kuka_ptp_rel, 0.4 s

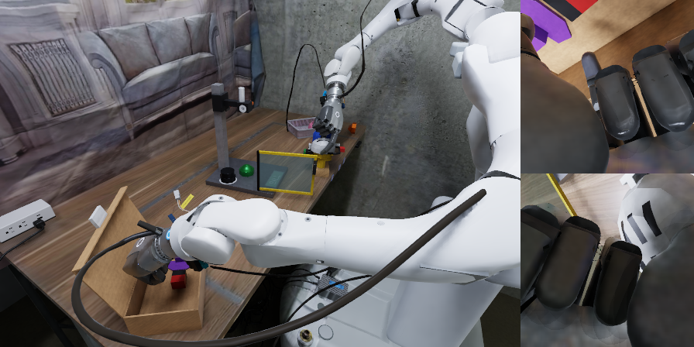R joints 62 -58 -148 -118 -85 21 -33, 378 -105 118, 45 18 -87, 37 -93 0, 73, tips -53 -119 236, -52 -211 237, -13 -141 136, 7 -140 130, 21 -146 122. L joints 76 56 -19 -87 19 -1 -29, 477 549 66, -1 -26 -96, 81 56 -16, 47, tips -65 142 221, -64 199 221, -25 149 130, -6 151 126, 10 156 118. Camera 98 807 546, 44 -74 -51, -86 -51 0

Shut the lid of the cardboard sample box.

R: PTP_REL {A1 0.01, A2 -0.09, A3 0.00, A4 0.08, A5 -0.24, A6 -0.05, A7 -0.25}
R: GRIP(60.9)
R: SET_thumb({thumb_x 0.6, thumb_y -1.4, thumb_z 0.2})
R: SET_index({index_x 0.7, index_y 1.8, index_z 0.3})
L: PTP_REL {A1 5.05, A2 0.15, A3 -6.97, A4 -7.10, A5 0.99, A6 3.47, A7 -0.55}
L: GRIP(50.0)
